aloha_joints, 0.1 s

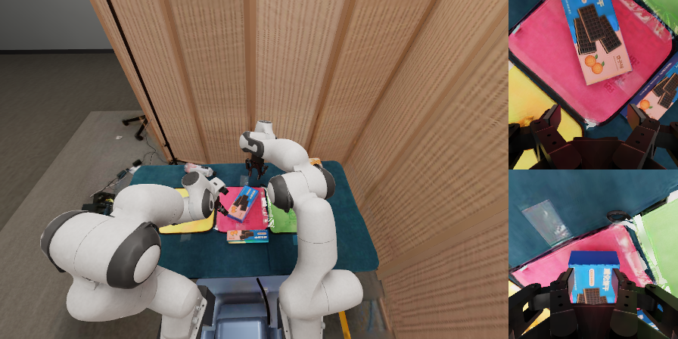R joints 12 42 5 -81 10 107 -8, 623 -33 121, -31 15 -94, -44 -90 1, 44. L joints -17 -12 1 -162 -26 160 4, 389 133 145, 14 -20 -97, -67 -74 6, 78. Camera -116 -47 1087, 63 1 -78, 3 -100 0
[-0.305, -0.203, 0.022, -2.832, -0.449, 2.793, 0.071, 0.92, 0.205, 0.742, 0.085, -1.407, 0.174, 1.872, -0.139, 0.52]

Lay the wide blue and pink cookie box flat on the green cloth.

[-0.271, -0.214, -0.092, -2.888, -0.385, 2.884, -0.191, 0.92, 0.205, 0.742, 0.085, -1.407, 0.174, 1.872, -0.139, 0.53]
